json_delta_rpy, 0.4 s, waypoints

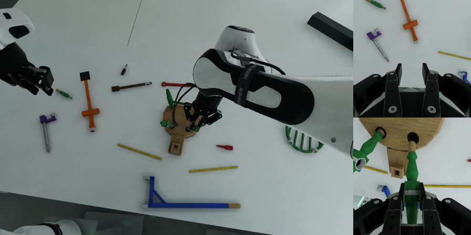R 426 -25 131, -38 21 -90, 0 -97 -22, 23. L 391 418 311, 1 -1 -100, 6 -100 1, 40. Camera 140 8 756, 45 5 -89, 14 -99 1

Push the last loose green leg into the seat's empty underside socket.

{"right": {"position": {"x": 0.7, "y": 0.0, "z": 0.0}, "rotation": {"roll": -0.3, "pitch": 0.1, "yaw": 0.0}, "grip": 0.00}, "left": {"position": {"x": 0.1, "y": -0.1, "z": -0.2}, "grip": 0.45}}
